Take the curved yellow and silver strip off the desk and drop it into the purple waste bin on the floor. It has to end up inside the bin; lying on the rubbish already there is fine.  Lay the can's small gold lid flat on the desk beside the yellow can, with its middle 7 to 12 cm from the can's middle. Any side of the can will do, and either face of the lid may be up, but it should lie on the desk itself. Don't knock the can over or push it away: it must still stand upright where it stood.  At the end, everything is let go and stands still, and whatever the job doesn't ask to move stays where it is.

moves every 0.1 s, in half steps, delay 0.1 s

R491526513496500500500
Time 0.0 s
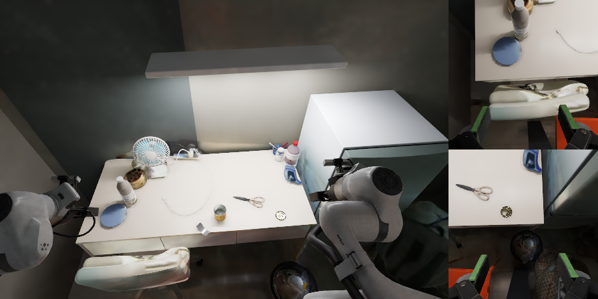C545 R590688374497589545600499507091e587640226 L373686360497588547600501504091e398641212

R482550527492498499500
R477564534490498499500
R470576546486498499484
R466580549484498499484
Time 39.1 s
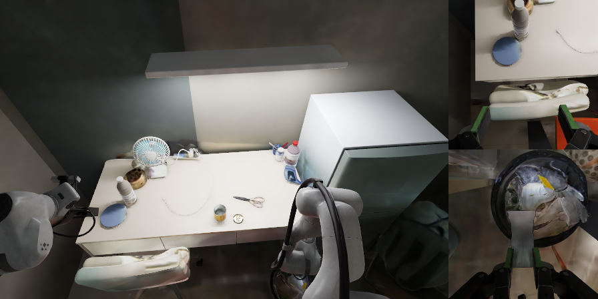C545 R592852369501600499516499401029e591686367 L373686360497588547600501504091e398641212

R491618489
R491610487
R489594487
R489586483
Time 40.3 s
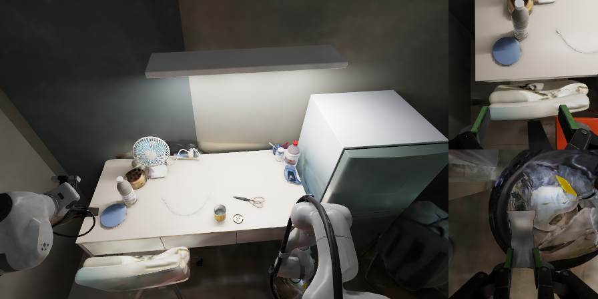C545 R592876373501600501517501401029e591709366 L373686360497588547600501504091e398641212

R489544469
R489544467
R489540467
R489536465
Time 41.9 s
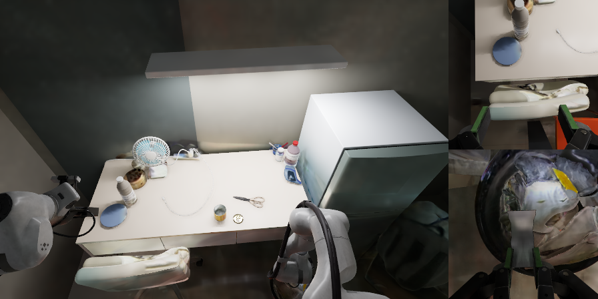C545 R590883370500600500517500401029e590716365 L373686360497588547600501504091e398641212

R502494498
R500494498
R500494498
R500494498
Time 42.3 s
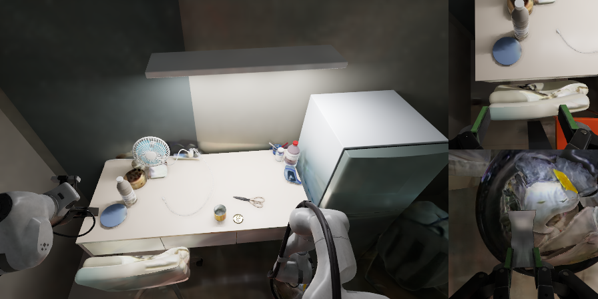C545 R591883370500600500516500401029e591716365 L373686360497588547600501504091e398641212

R500494498
R500494498
R500494498
R500494496
R500496496
R500496496
hold
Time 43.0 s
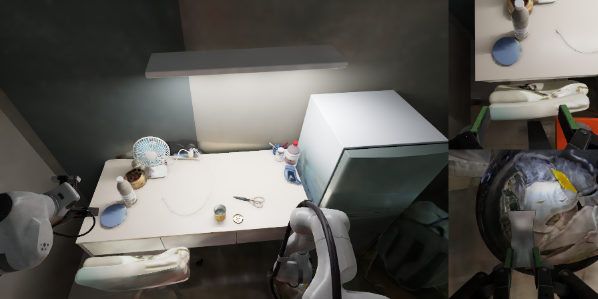C545 R591882370500600500515500401029e591716365 L373686360497588547600501504091e398641212

hold
hold
hold
hold
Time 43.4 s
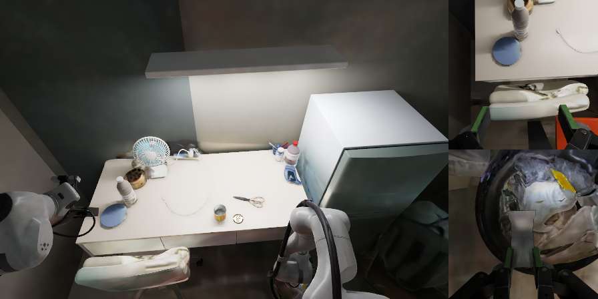C545 R591882370500600500516500401029e591715365 L373686360497588547600501504091e398641212

R500502500500500500536
R500502500500500500536
R500502500500500500536
R500502500500500500527
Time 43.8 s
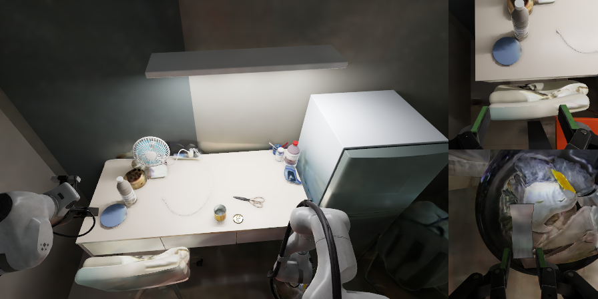C545 R591882370500600500516500401051e591715365 L373686360497588547600501504091e398641212

R500502500500500500514
hold
hold
hold
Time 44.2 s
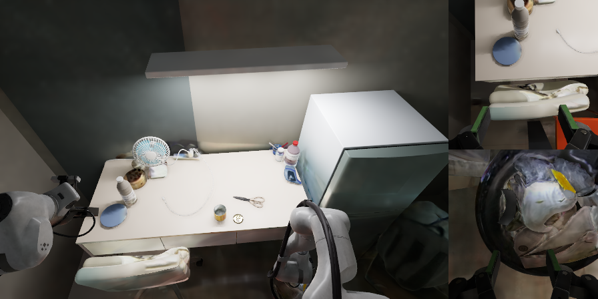C545 R591882370500600500516500401065e591715365 L373686360497588547600501504091e398641212

hold
hold
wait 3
R501482494500500500526
R499462486500500500526
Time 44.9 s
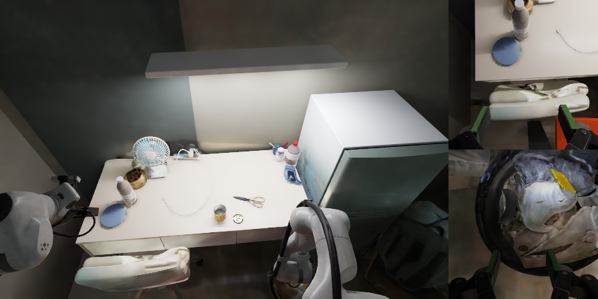C545 R591882370500600500516500401065e591714365 L373686360497588547600501504091e398641212

R500424474500500500526
R503390464500500500512
R503372460
R504364458
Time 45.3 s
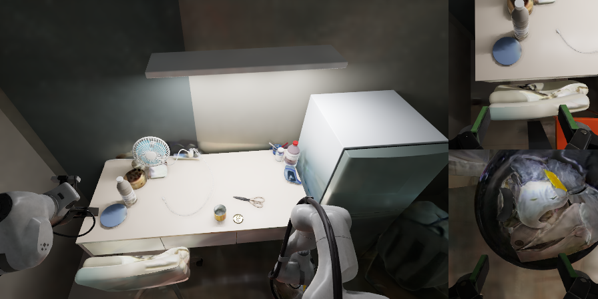C545 R591873366500600500516500401091e591708366 L373686360497588547600501504091e398641212

R503384464
R500406472
R500440482
R501464492
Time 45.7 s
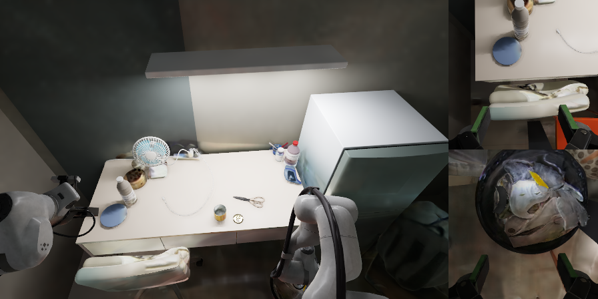C545 R591861362500600499516499401091e592697367 L373686360497588547600501504091e398641212

R500482498
R500490502
R500492502
R502492504
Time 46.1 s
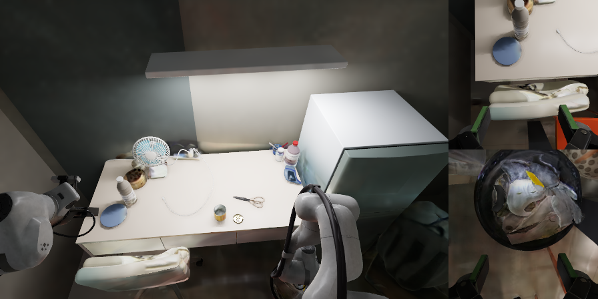C545 R591858361500600499516499401091e592694367 L373686360497588547600501504091e398641212

R500494504
R500494502
R500496502
R500496502
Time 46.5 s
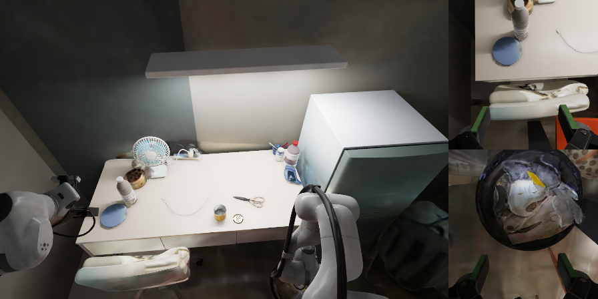C545 R591858361500600500516500401091e592694367 L373686360497588547600501504091e398641212

hold
hold
hold
hold
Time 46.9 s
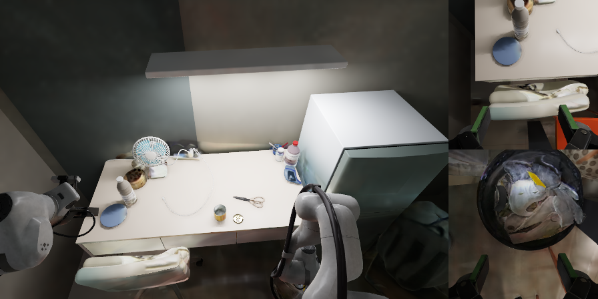C545 R591857361500600500516500401091e592693367 L373686360497588547600501504091e398641212

hold
hold
hold
hold
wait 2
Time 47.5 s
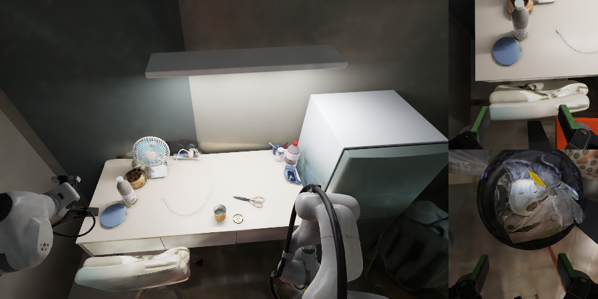C545 R591857361500600500516500401091e592693367 L373686360497588547600501504091e398641212

hold
hold
hold
hold
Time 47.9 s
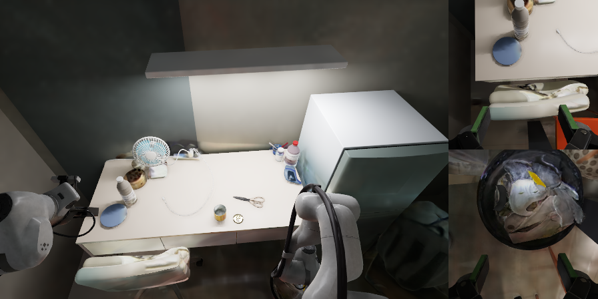C545 R591857361500600500516500401091e592693367 L373686360497588547600501504091e398641212

hold
hold
hold
hold
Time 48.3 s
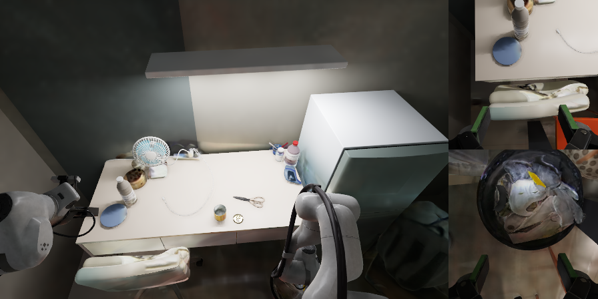C545 R591857361500600500516500401091e593693367 L373686360497588547600501504091e398641212

done
